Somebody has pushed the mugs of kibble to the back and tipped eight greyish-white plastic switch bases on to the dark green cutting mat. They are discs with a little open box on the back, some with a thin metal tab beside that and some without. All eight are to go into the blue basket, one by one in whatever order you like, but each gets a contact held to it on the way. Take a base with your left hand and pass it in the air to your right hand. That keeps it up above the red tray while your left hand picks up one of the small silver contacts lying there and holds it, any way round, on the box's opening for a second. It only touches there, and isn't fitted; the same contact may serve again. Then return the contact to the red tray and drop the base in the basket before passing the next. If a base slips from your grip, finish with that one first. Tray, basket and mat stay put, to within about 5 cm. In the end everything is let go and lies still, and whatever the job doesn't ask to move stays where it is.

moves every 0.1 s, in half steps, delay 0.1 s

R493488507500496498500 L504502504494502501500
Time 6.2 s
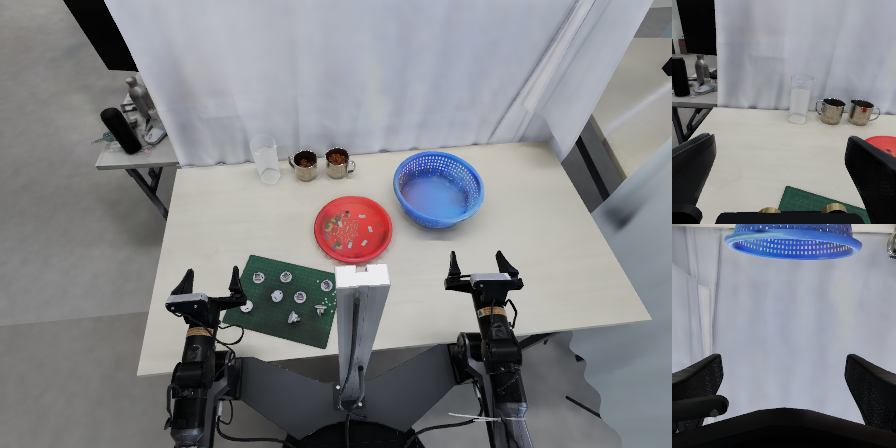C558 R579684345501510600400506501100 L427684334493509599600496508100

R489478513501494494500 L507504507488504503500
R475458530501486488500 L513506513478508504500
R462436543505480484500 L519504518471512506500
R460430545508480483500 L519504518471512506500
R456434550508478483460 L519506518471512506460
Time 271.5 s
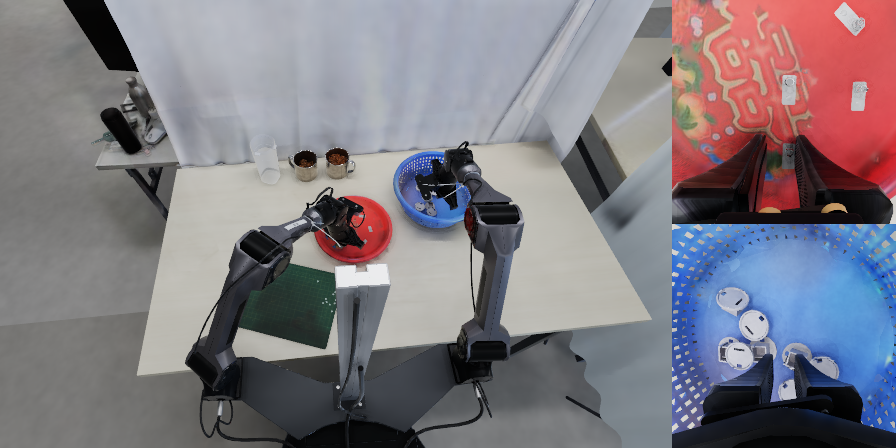C558 R579724420506597524528521406018 L502738384511598517582500442024

R501370494514500499500 L480424494504496496500
R501362486524500500540 L457424488506492495536
R502366478530500501540 L435430480508490495536
R504384474532500501527 L422436477508488495522
R504400476534500501508 L421438481513486493500
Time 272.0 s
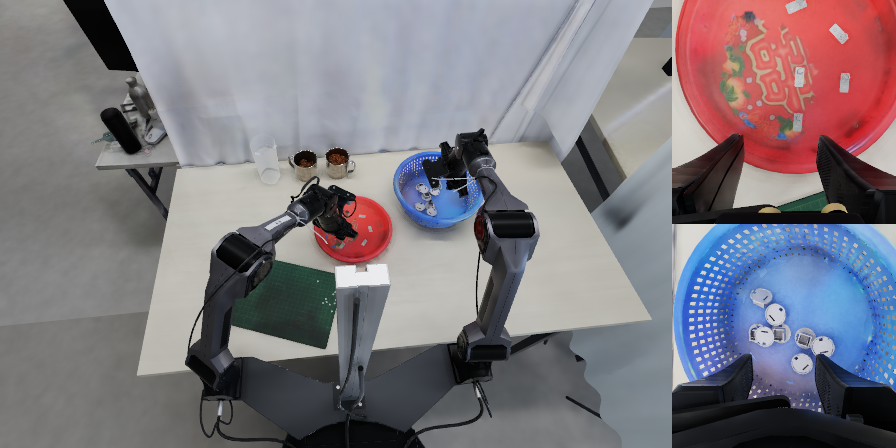C558 R579701416506594534528531409054 L495722382514597521584500446058

R503426484528500500500 L441452487511490493500
R501442492524500502500 L459466490508492495500
R500464500516502501500 L478488496504496496500
R500480504510502501500 L490502497
R501488506506500501500 L498508500
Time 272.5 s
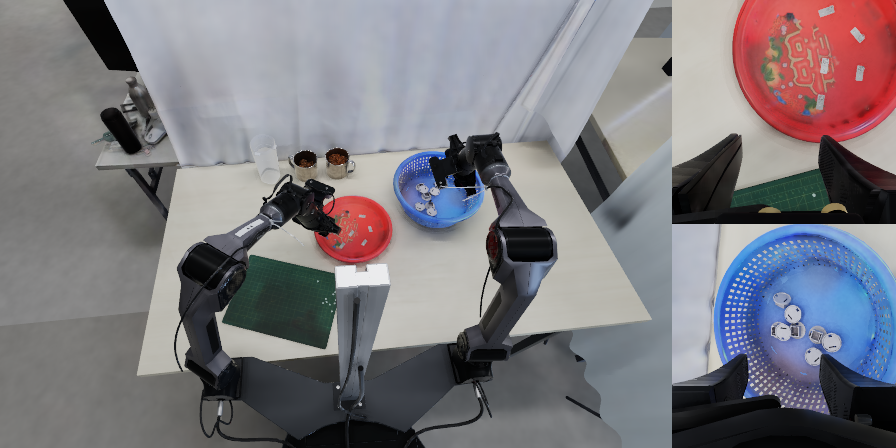C558 R579689412506588546528543414058 L485712380515595528588500452059

R499490506 L500508498
R499490506506500501500 L500508500
R499488506506500501500 L500508498
R499490506 L502506498
R500492504 L502504500
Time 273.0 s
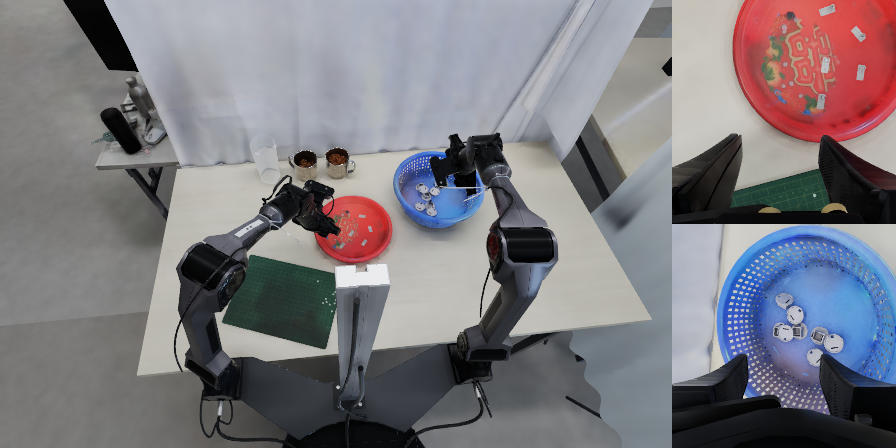C558 R580689413506588548528545415059 L485713380515595528588500452059

R500496504
hold
hold
hold
hold
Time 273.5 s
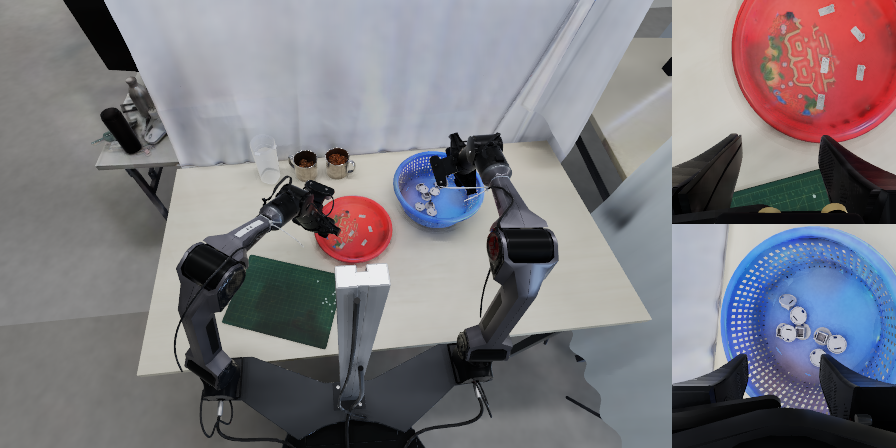C558 R579688413506587548528545415059 L485713380516595528587500451059

hold
hold
hold
hold
hold
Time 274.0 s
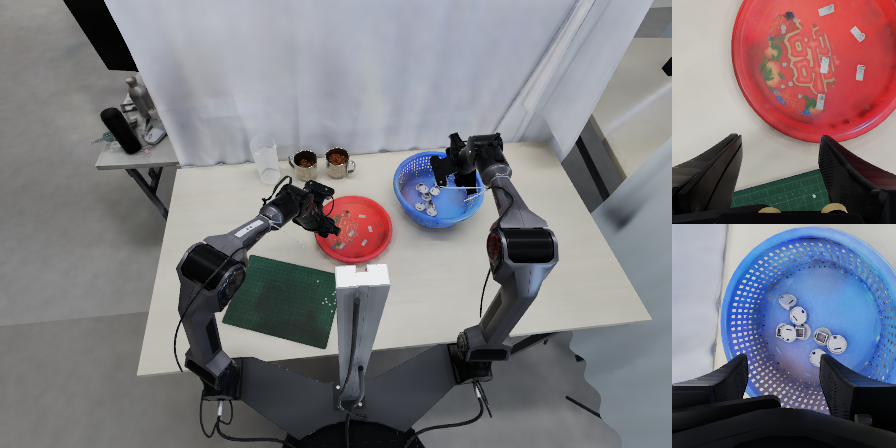C558 R580688413506587548528545415059 L485713380516595528587500451059

hold
hold
hold
hold
hold
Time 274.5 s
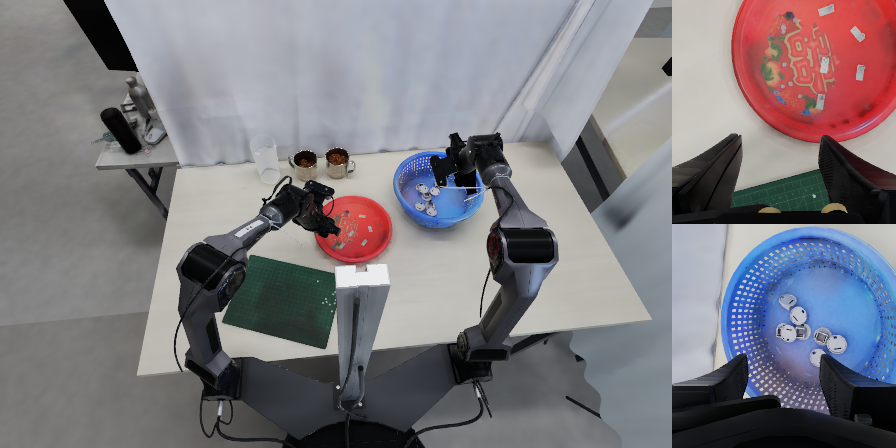C558 R580688413506587549528545415059 L485713380516595528587500451059

done
